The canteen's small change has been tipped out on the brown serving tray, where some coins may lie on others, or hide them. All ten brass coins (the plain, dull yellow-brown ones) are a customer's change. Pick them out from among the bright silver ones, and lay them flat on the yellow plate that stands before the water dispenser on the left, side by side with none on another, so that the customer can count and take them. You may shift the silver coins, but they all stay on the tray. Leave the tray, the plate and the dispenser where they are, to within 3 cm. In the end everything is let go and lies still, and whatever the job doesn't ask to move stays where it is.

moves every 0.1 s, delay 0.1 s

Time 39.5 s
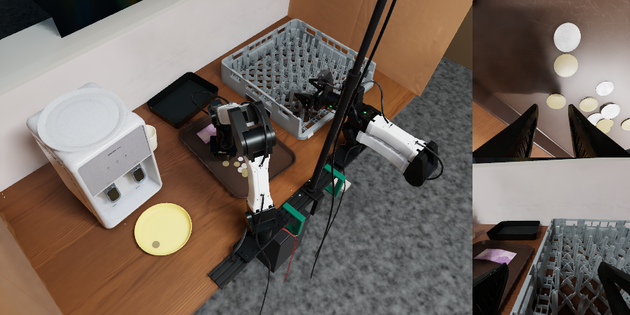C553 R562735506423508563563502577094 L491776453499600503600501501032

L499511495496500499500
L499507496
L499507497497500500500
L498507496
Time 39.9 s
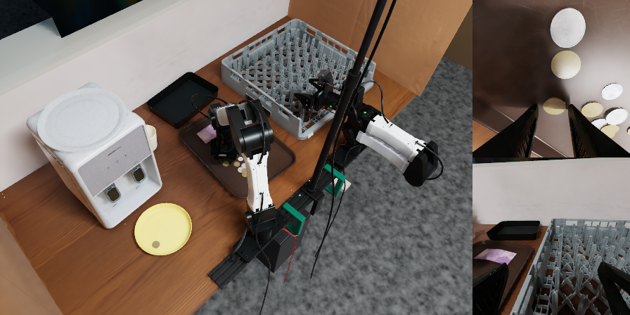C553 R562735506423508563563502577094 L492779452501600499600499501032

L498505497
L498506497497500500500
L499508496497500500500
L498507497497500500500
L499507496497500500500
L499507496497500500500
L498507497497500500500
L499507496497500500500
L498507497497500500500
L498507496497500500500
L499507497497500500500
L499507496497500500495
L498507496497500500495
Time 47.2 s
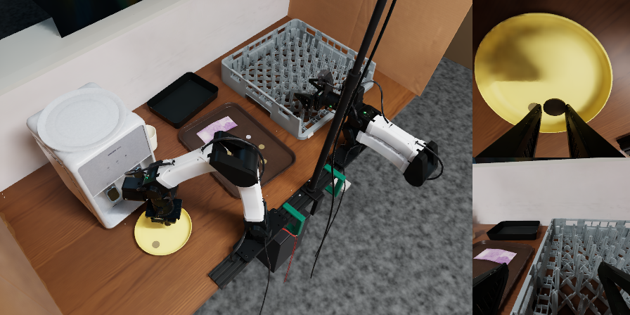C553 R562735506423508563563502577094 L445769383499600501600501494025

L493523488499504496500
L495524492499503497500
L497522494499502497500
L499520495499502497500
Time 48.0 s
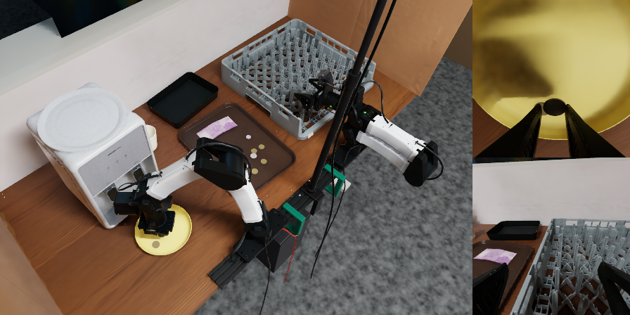C553 R562735506423508563563502577094 L441775378499600500600501491025

L503519499500501497500
L506517499500501496500
L509517499500500495500
L509516500500500495500
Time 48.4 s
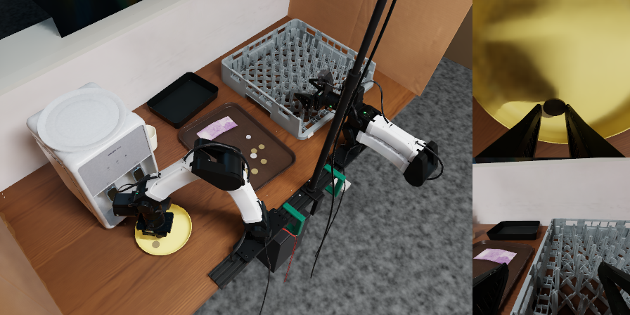C553 R562735506423508563563502577094 L439776378497600500599503490025

L509516500500500495500
L510516500500500494500
L510516500500500494500
L509513500500500495514
L507507500500500497507
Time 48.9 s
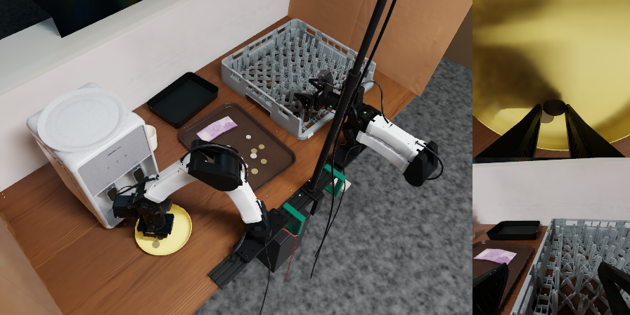C553 R562735506423508563563502577094 L440779378501600500600499490030

L504504500
L503502500
L502502500
hold
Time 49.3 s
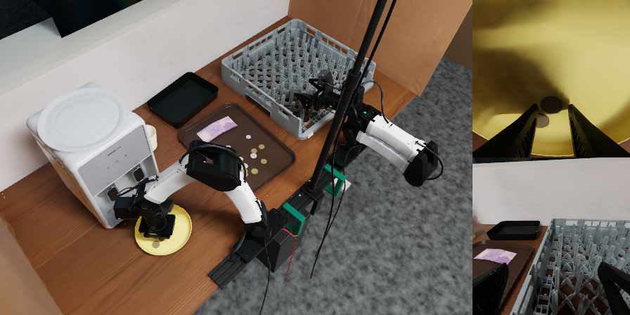C553 R562735506423508563563502577094 L441780378502600500600498490032

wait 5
L498495500500500502500
L496491501500500504500
L493483501500500507500
L490476501500500510500
L496467509501500509500
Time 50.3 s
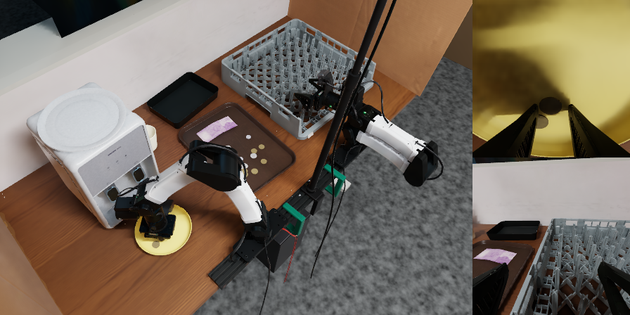C553 R562735506423508563563502577094 L441779378500600500600500490032

L504463516501500507500
L516469525501499504500
L524476533
L524483530
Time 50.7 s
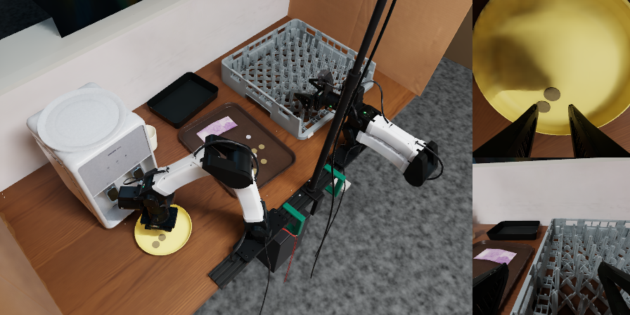C553 R562735506423508563563502577094 L443771382495600500599505489032

L525487529501496501500
L527489529501495501500
L522491524501496501500
L523491524501495501500
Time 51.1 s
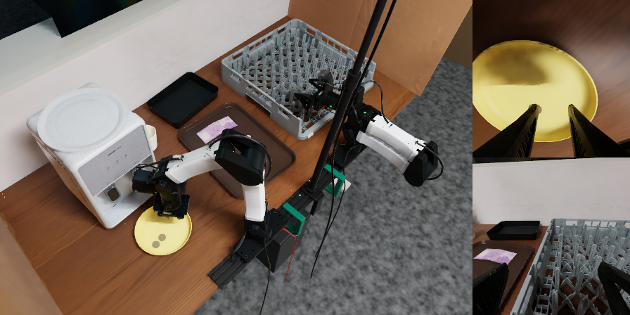C553 R562735506423508563563502577094 L452769391496600500599504489032

L525492526501495501500
L528492531501496501500
L526492532501495501500
L523492533501495501500
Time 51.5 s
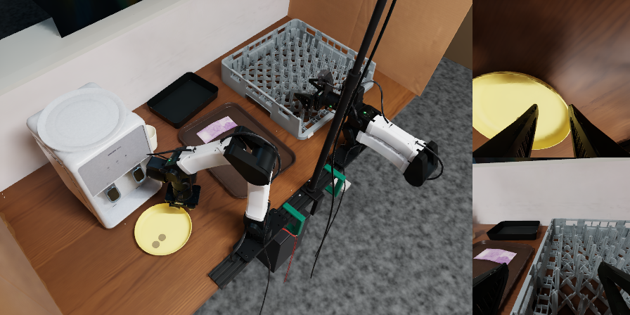C553 R562735506423508563563502577094 L461769401497600501599503489032

L521493533501494501500
L518493536501494501500
L516493539501493501500
L512493542501493501500
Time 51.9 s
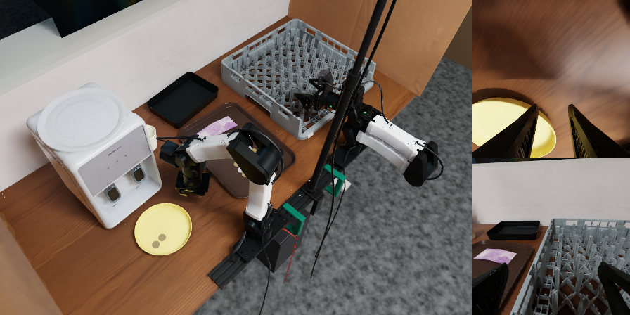C553 R562735506423508563563502577094 L467769411497600501599503490032

L507492545502493501500
L502491539502494502500
L501491540502494502500
L502491544502494501500
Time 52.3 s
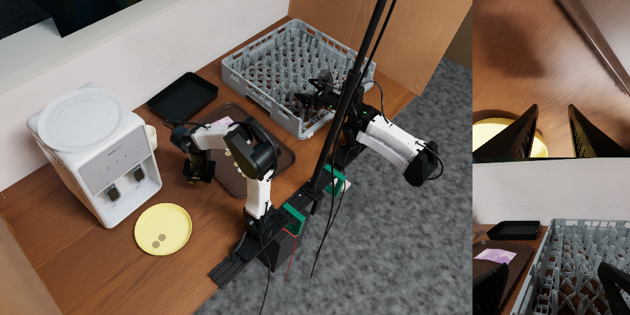C553 R562735506423508563563502577094 L471769423498600501600502492032

L502492541502495501500
L503492541502495501500
L503492544502495501500
L502491537502496501500
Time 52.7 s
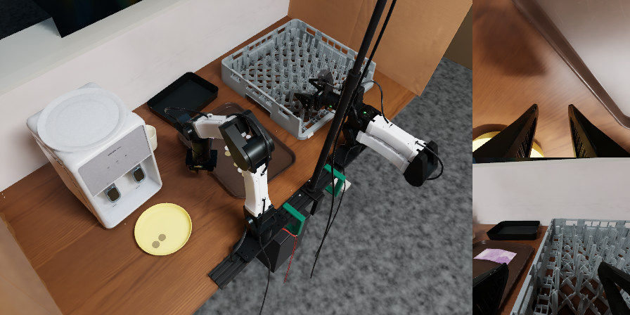C553 R562735506423508563563502577094 L472769435498600501600502494032

L503491537502496501500
L504491540502496501500
L507493548503497501500
L510494550503496500500
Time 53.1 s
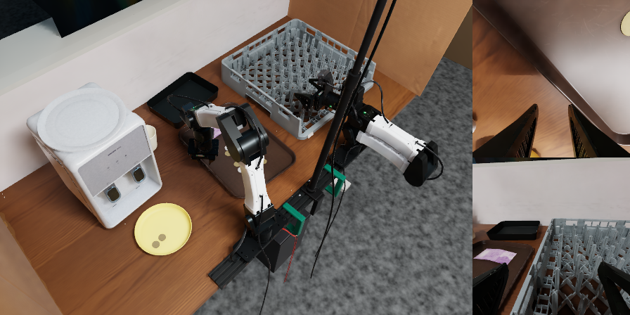C553 R562735506423508563563502577094 L473769446498600501600502496032

L508494535502496500500
L515497532502496500500
L522500530502496500500
L527501533503497500500
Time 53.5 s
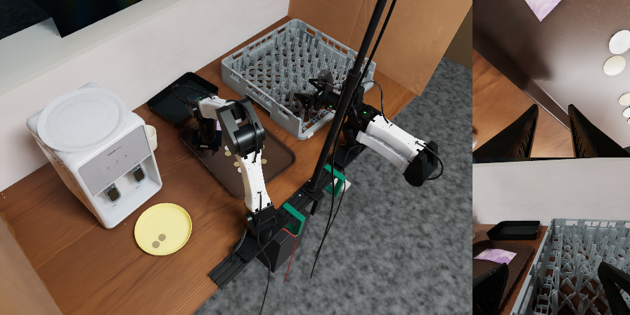C553 R562735506423508563563502577094 L478771457499600501600501498032

L521499526502497500500
L517498521503497500500
L515498518504497501500
L517499516504497500500
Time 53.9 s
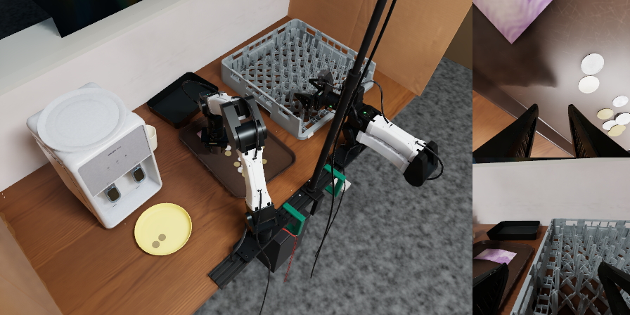C553 R562735506423508563563502577094 L484773462499600501600501499032

L518501512503498500500
L516502508
L514502505
L513502505
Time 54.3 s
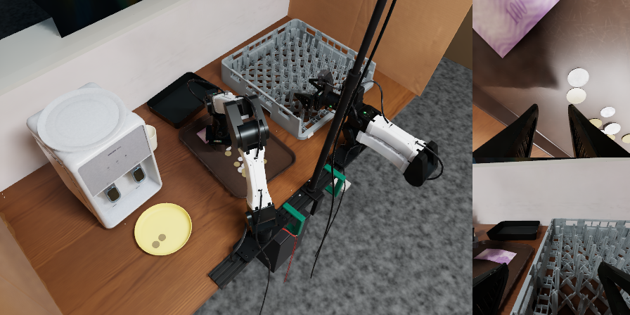C553 R562735506423508563563502577094 L487774464498600503600502499032

L513502504
L515503503
L515503503
L512501503
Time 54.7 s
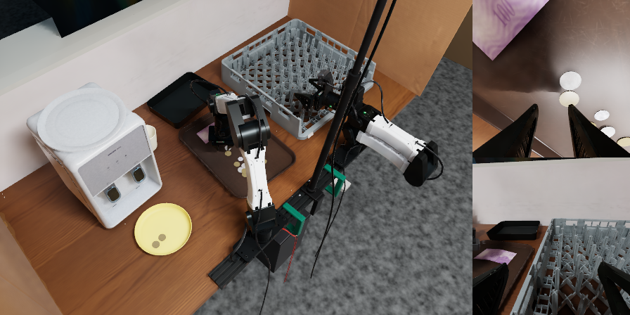C553 R562735506423508563563502577094 L490775465498600503600502500032

L508499504
L506498503
L506498503
L506498503
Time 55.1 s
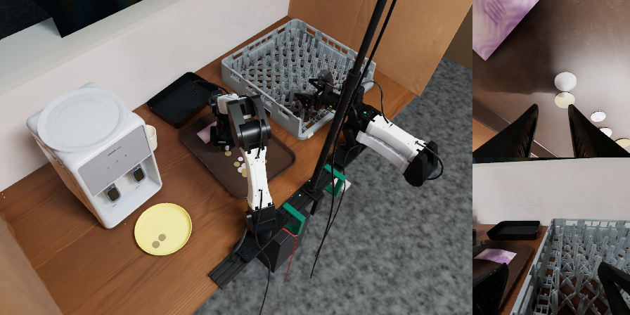C553 R562735506423508563563502577094 L491775465498600502600502500032

L506498503
L505498503
L503498502
L501498502
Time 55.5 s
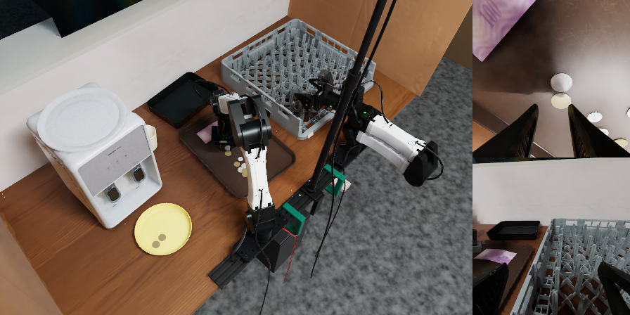C553 R562735506423508563563502577094 L492775465498600502600502500032

L501498502
L501498502
L501498502
L500498502
L500498501
L500498501
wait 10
L501504499499499499500
L503508497498499499500
L503508496
L503512495496500499500
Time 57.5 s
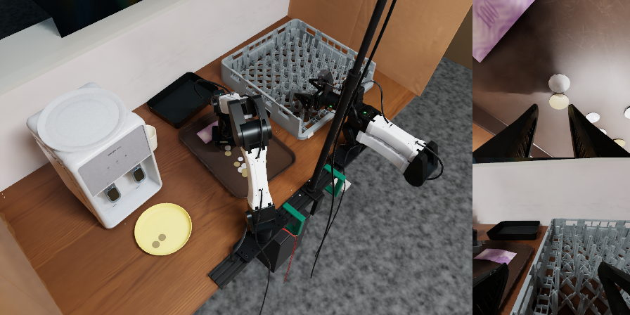C553 R562735506423508563563502577094 L492775466499600503600501501032

L503515493495500499500
L503517492494500499500
L503520491493500498500
L503522490493499498500
L503519491494500499500
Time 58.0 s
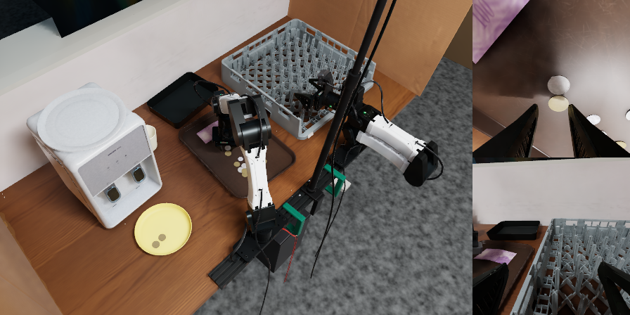C553 R562735506423508563563502577094 L493777465499600502600501501032

L503517491494499499500
L503518491494499499500
L503517491494499499500
L502516491494500499500
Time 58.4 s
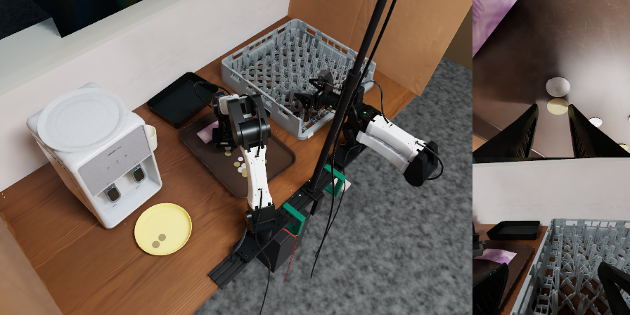C553 R562735506423508563563502577094 L493778465500600500600500501032

L502514492495500499500
L502514492495500499500
L502513492495500499500
L502513492495500499500
L502511493496500499500
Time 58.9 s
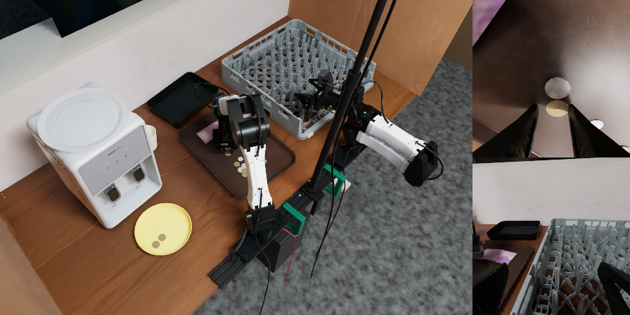C553 R562735506423508563563502577094 L493780464500600499600500501032

L502509494497500500500
L501509494497500500500
L501509494496500500495
L502509494496500500495
L501509494497500500492
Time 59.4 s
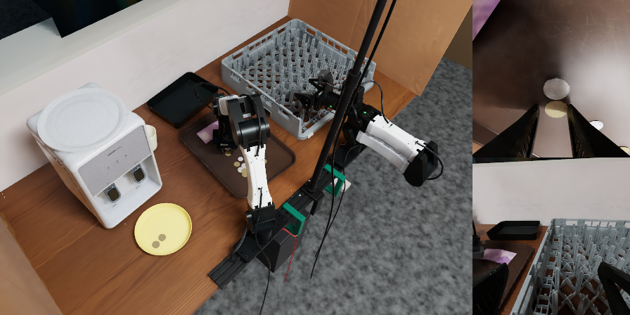C553 R562735506423508563563502577094 L493780464501600499600499501029

L500509494497499500492
L500509493497499500493
L500509493497499500495
L499509493496499500495
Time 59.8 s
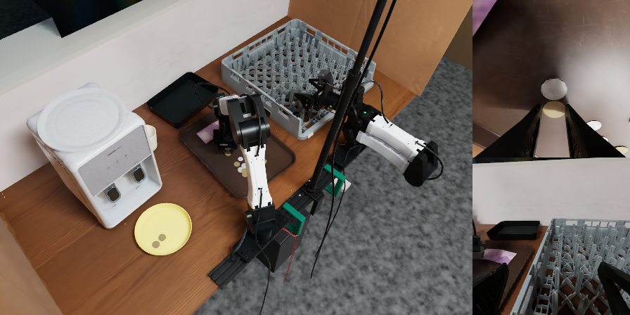C553 R562735506423508563563502577094 L494780464501600499600499500025

L499500496499499501506
L498492500502499501500
L497483502504499502500
L497475505507499502500
L496468507509499503500
L496464508510499503500
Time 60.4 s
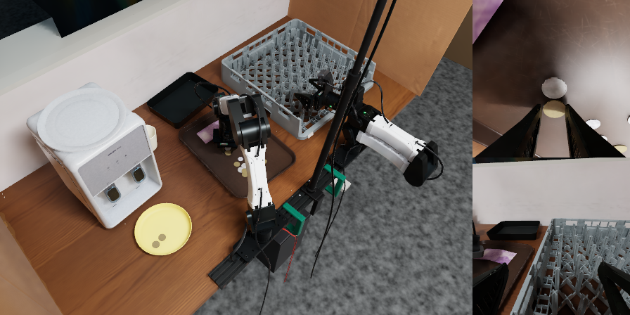C553 R562735506423508563563502577094 L494777465500600502600500500025

L497473505507499503500
L497482502505499502500
L498487500503499501500
L498488500503499501500
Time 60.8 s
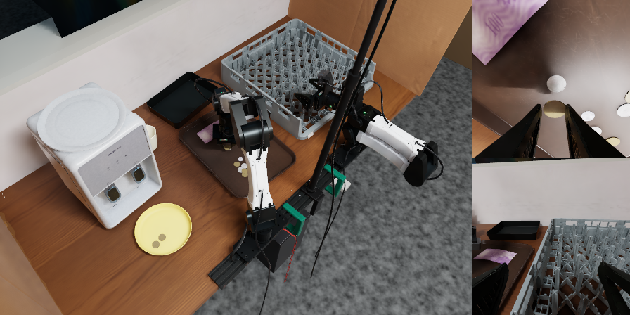C553 R562735506423508563563502577094 L493773467499600506600501500025

L498488500503499501500
L498487500503499501500
L498489500
L499494500
L499498499
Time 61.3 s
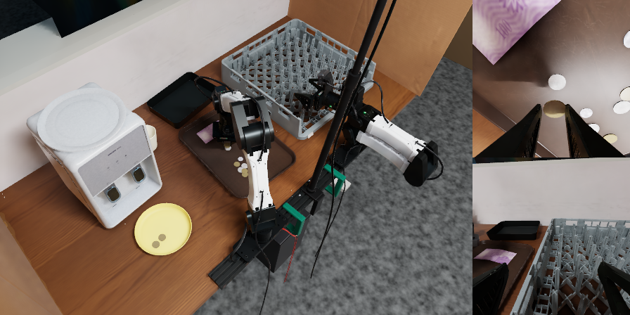C553 R562735506423508563563502577094 L493770467498600509600502501025

hold
hold
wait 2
L497499494
L494499489
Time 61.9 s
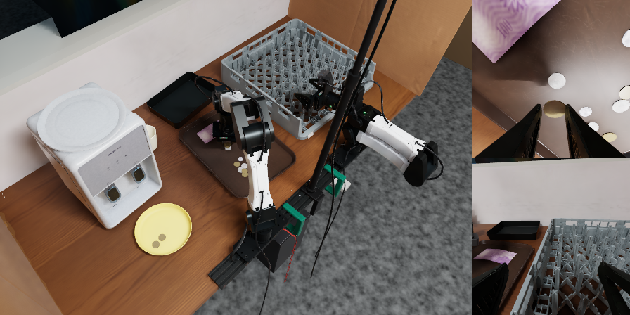C553 R562735506423508563563502577094 L493770467498600508600502501025

L487497477499501500500
L480494469
L482495475
L483496473500504500500
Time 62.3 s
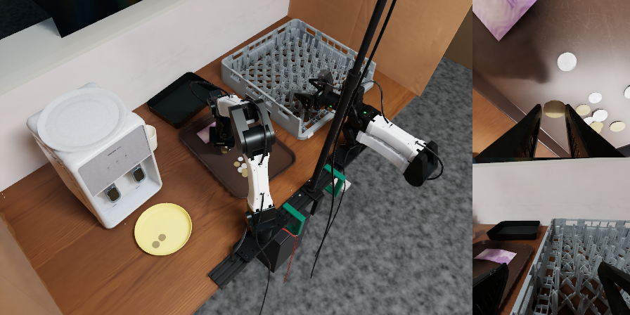C553 R562735506423508563563502577094 L489769459498600507600502503025

L484498469499505500500
L483498467499504499500
L482497467499504499500
L483499465499505499500
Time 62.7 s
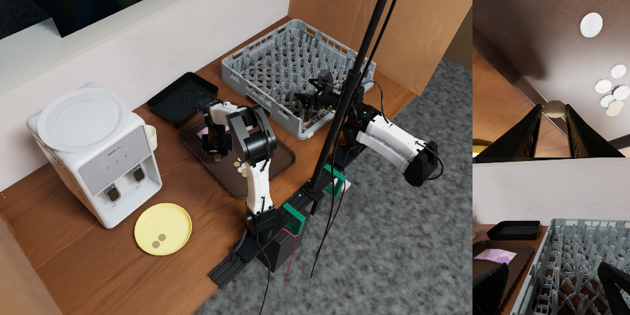C553 R562735506423508563563502577094 L483768448498600506600502503025

L484500464499505499500
L485501463499506499500
L485501463500506499500
L487502467500506499500
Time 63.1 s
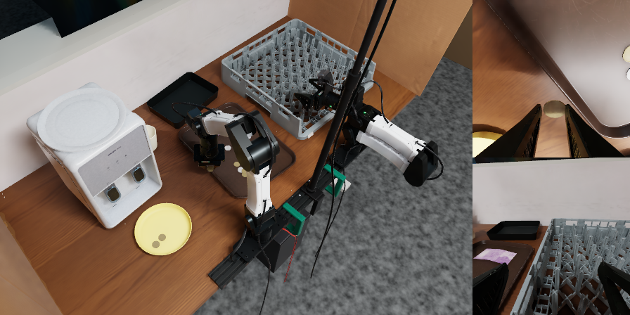C553 R562735506423508563563502577094 L478767436498600504600502503025

L487502467500506498500
L487502466499506498500
L490502473500506498500
L490502473500506499500
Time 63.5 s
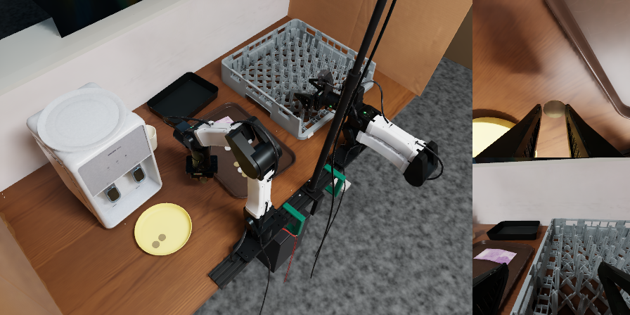C553 R562735506423508563563502577094 L472768425498600503600501502025

L488502469500506499500
L486503464499506499500
L485503463499506499500
L486503465499507498500
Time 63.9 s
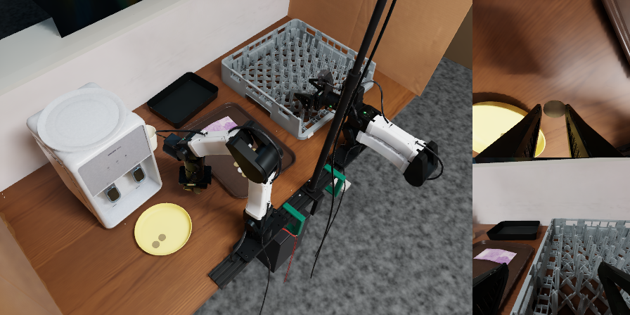C553 R562735506423508563563502577094 L468768414499600502600501502025

L485503466499507499500
L484503468499507499500
L483503468499507499500
L479504468499507499500
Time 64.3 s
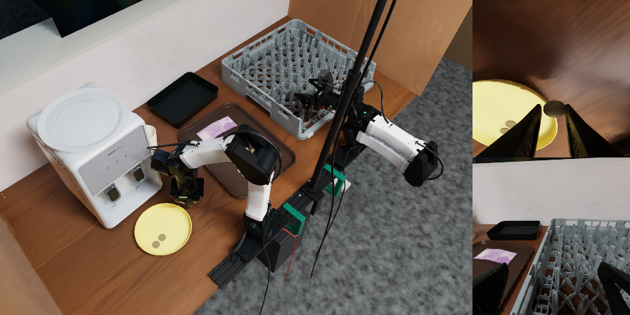C553 R562735506423508563563502577094 L462768402499600502600501500025

L476504469498507499500
L470507472498507499500
L468508475498506499500
L472509479498506499500
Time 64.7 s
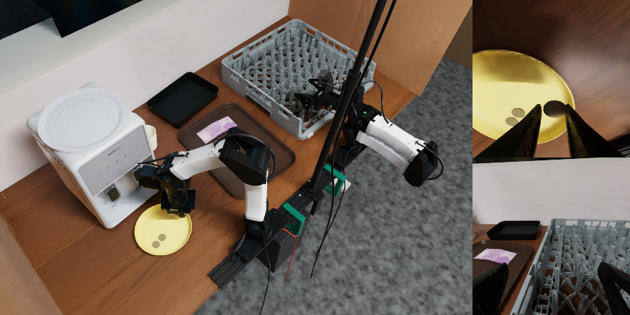C553 R562735506423508563563502577094 L456769392501600501600499499025

L479513484499505500500
L483516488499505501500
L485517490499504501500
L490516491499503499500
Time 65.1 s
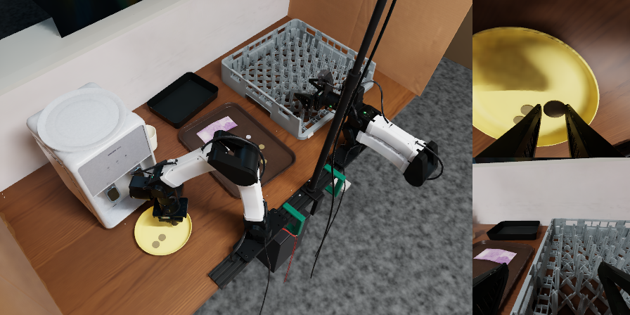C553 R562735506423508563563502577094 L451773388501600501600499496025

L492515492499503499500
L493513493
L495513494
L496514494
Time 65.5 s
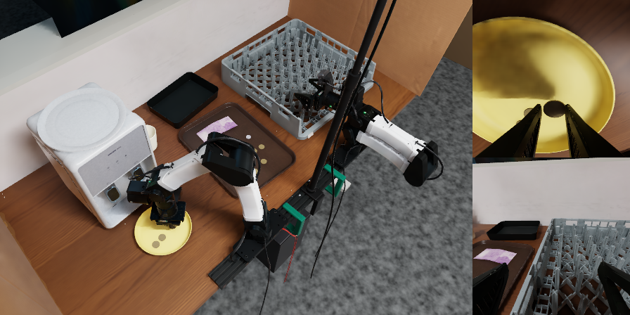C553 R562735506423508563563502577094 L449775386500600501600500495025

L498516494
L500517494498501497500
L501514495498501497500
L501512495498501497500
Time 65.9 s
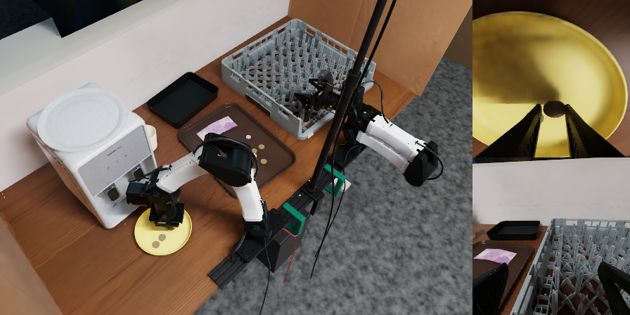C553 R562735506423508563563502577094 L448778386500600500600500494025

L501510495
L501509496
L501509496
L500509496
L500507496499501499514
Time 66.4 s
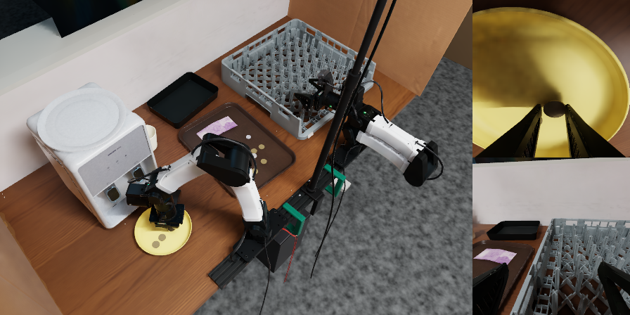C553 R562735506423508563563502577094 L448779386501600500600499494025

L500504497500501499507
L500502499
hold
hold
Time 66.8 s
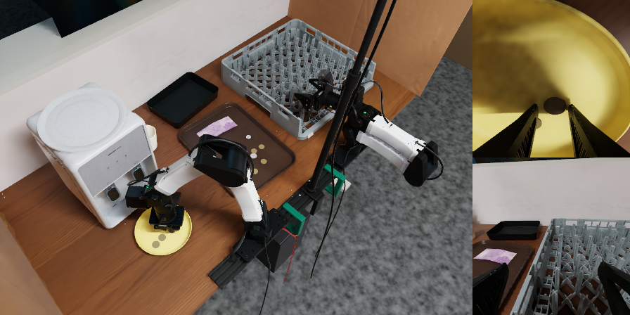C553 R562735506423508563563502577094 L448780385502600499600498493032

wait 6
L497495501501500503500
L495490501501500504500
L492483502502500507500
L489476502502500511500
L496468509502499510500
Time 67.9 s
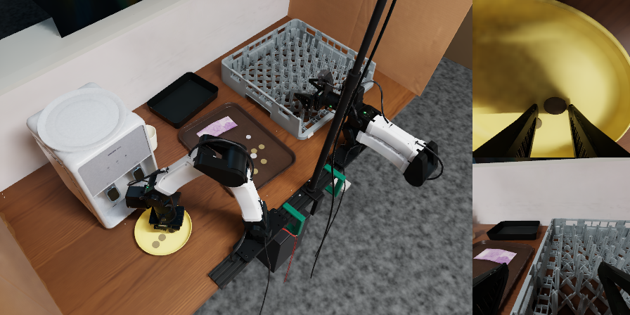C553 R562735506423508563563502577094 L447779385501600499600499493032

L507466515502499506500
L519473524502499503500
L524479533
L520486527502498501500
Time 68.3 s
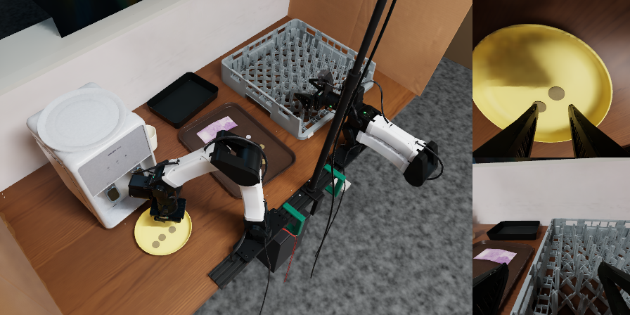C553 R562735506423508563563502577094 L449770389494600500600506492032

L522491525501496500500
L524494527501496500500
L530494532501496500500
L529494532501495500500
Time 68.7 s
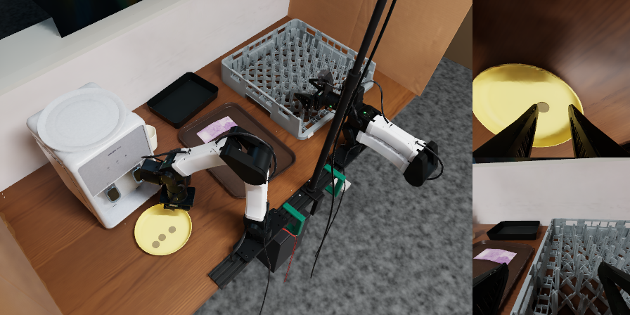C553 R562735506423508563563502577094 L456769398495600501599505491032

L528495530501494500500
L528496529501494500500
L528496528501494501500
L528495528501494501500
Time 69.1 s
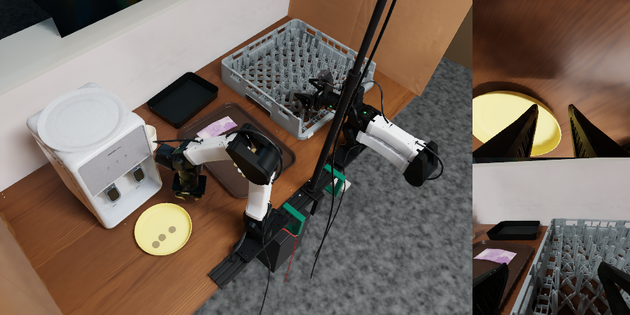C553 R562735506423508563563502577094 L465768409496600501600504492032

L528495528501494500500
L528496527501494500500
L528496528501494500500
L528496528501494500500
